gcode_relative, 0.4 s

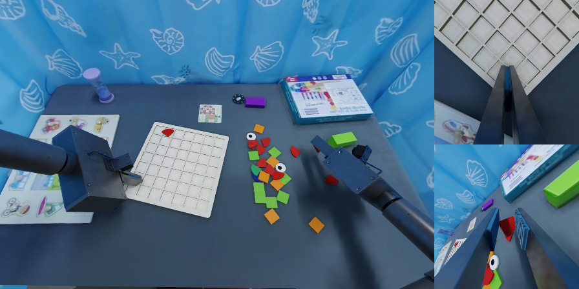R 436 -206 59, 88 24 -41, -8 -77 -63, 22. L 355 237 19, 18 -29 -94, -87 -50 -1, 0. Camera 199 48 468, 50 -1 -87, 1 -100 1

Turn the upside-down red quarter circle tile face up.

T1 G91 G1 X4.4 Y-7.4 Z-2.1 A21.5 B9.8 C-11.2 S0.0
